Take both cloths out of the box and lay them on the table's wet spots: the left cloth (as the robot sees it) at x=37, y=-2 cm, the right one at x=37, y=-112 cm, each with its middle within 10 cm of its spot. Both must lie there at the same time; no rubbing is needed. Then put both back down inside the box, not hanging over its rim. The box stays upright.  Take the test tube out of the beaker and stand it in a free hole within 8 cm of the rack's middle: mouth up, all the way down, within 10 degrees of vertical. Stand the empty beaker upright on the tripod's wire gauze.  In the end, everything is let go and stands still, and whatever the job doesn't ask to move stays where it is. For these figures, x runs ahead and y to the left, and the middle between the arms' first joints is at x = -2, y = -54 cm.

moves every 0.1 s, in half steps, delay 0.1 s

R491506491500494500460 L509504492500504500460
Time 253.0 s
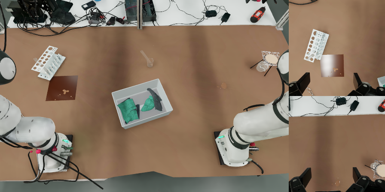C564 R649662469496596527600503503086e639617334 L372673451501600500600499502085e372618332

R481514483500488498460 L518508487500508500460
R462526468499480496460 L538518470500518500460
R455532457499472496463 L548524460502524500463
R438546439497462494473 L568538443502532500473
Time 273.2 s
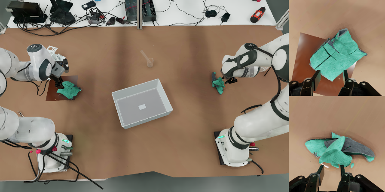C564 R646773416500600501468499595047e638618339 L370763401500600499532500405048e372614317

R500450498
R502434498
R501442496
R501464496
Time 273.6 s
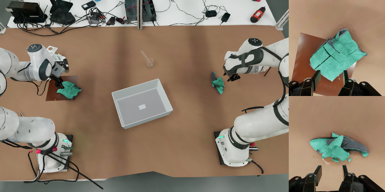C564 R646761416500600501468499595048e639616331 L370763401500600499532500405048e372614317

R502492498
hold
hold
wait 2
R498508500 L500514500
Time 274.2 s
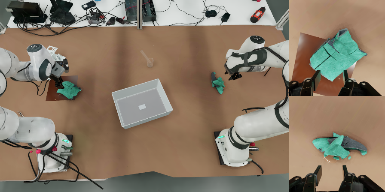C564 R646760415500600501468499595048e640615328 L370763401500600499532500405048e372615318

R496518499 L500526500
R492532499 L500542500
R492536501 L500542502
R494526503 L500528502
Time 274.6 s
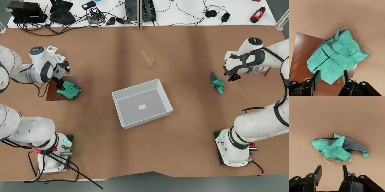C564 R645765415501600501468500595048e639616331 L370770401500600499532499405048e372616323

R494522503 L500522502
R494520501 L500522502
R494524501 L500524502
R498520502 L498522502
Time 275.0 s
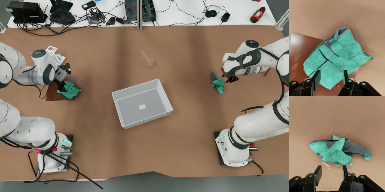C564 R644769415501600501468500595048e638617335 L370774401500600499532500405048e372617329

R498518502 L499514504
R498518502 L500516502
R498516502 L500512502
R498514502 L500512502
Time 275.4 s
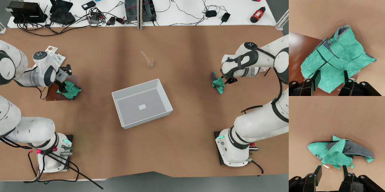C564 R644772415501600501468500595048e638618339 L370777401500600499532500405048e372618332

R498512502 L500512502
R498512502 L500512502
R498510502 L501508504500500500460
R498510502 L500502502500500500460
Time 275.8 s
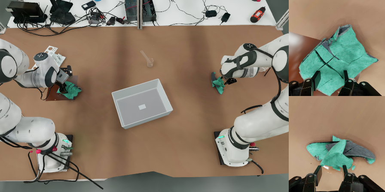C564 R644774415501600501468500595048e637618340 L370779401500600500532500405045e372619334

R500508502 L500502500500500500460
R501508504 L500502500500500500465
R501508504 L500502500500500500474
R500508502 L500502500500500500484
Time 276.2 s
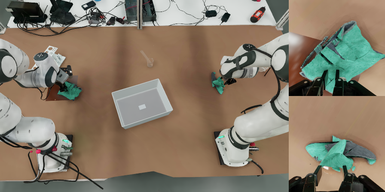C564 R644775415501600501468500595048e637619341 L370779401500600500532500405009e372619335

R500500500 L500500500500500500492
R500500500 L500500500500500500492
L500500500500500500492
hold
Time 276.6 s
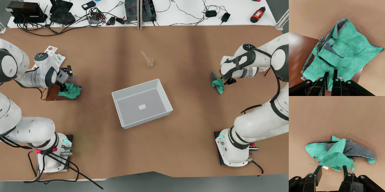C564 R644775415501600501468499595048e637619342 L370779401500600500532500405009e372619335

hold
hold
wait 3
R500508500
R500512500
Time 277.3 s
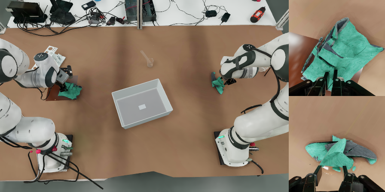C564 R644775415500600501468499595048e637619343 L370779401500600500532500405009e372619335

R500516500
R500514502
R500514502
R500514502
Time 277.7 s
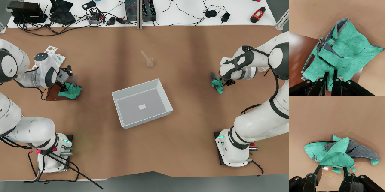C564 R644778415500600501468499595048e637620345 L370779401500600500532500405009e372619335

R500516502
R500500500
R500500500
hold
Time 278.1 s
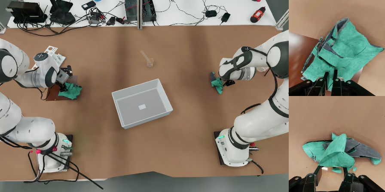C564 R644779415500600501468499595048e637621347 L370779401500600500532500405009e372619335

hold
R500502498500500500460
R500502498500500500460
R500502498500500500460
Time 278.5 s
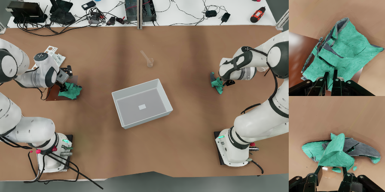C564 R644779415500600502468499595035e637621347 L370779401500600500532500405009e372619335

R499502496498500500466
R500502498500500500475
R500500502500500500485
R500498502500500500492
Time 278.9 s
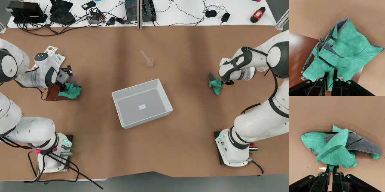C564 R644780415500600501468499595009e637621347 L370779401500600500532500405009e372619335

R500500502500500500492
R500500502500500500492
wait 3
R498488498 L506490497
R496476499 L510478496
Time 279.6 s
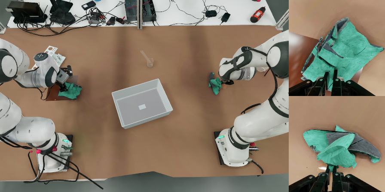C564 R644779415500600501468499595009e637620345 L370779401500600500531500405009e372618332

R489448496 L523450490
R485430492 L532428487
R484422488 L545402481
R484424488 L551388478
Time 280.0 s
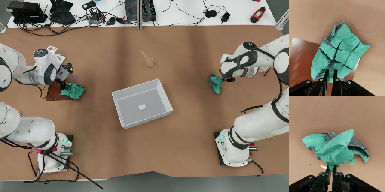C564 R641767415500600501468499595009e638617334 L377765400500600500531500405009e373615318

R484426490 L559384476
R480426491 L565388473
R476426490 L576400472
R474428488 L584404470
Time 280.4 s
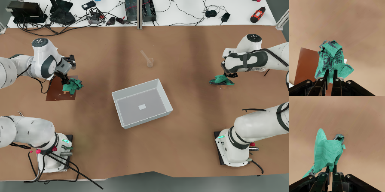C564 R637752414500600501468499595009e640614318 L391742395500600500531500405009e372615294

R468432487 L596420466
R463434486 L601430463
R455440483 L609452462
R450444482 L613462462
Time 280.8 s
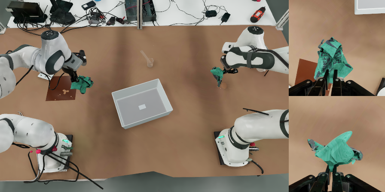C564 R629738411500600501468499595009e641614306 L413727388500600500531500405009e371617284

R446450480 L617480461
R442454481 L619488461
R438462480 L622498462
R436468478 L622500464
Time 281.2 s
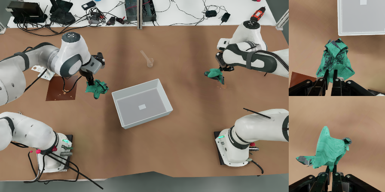C564 R617729408500600501468499595009e641615299 L438724380500600500531500405009e373616287

R433476476 L622500464
R429480477 L622500466
R429488477 L622504466
R430492479498502500492 L620508467
